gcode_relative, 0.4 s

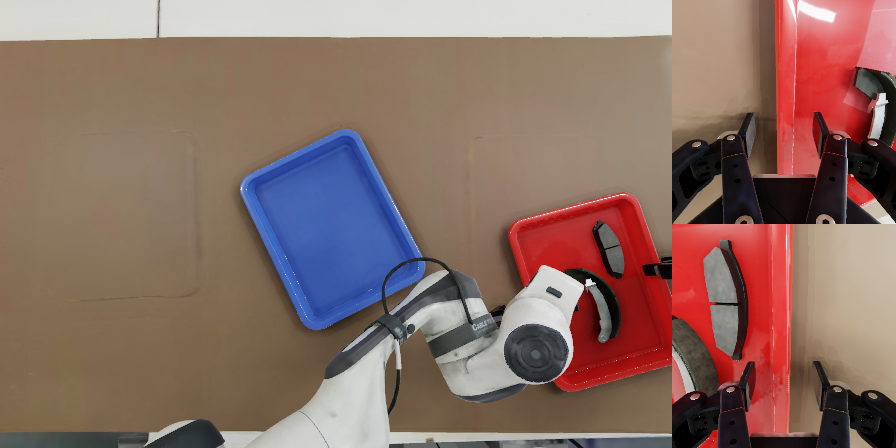R 443 -610 30, -9 33 -94, 24 -91 -35, 52. L 378 -366 29, 10 -40 -91, 23 -88 41, 53. Camera 441 -4 865, 11 1 -99, -1 -100 -1

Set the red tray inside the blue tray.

T1 G91 G1 X-0.2 Y0.4 Z-0.5 A0.0 B0.0 C0.0 S52.4
T2 G91 G1 X0.5 Y0.2 Z-0.1 A0.0 B0.0 C0.0 S52.4
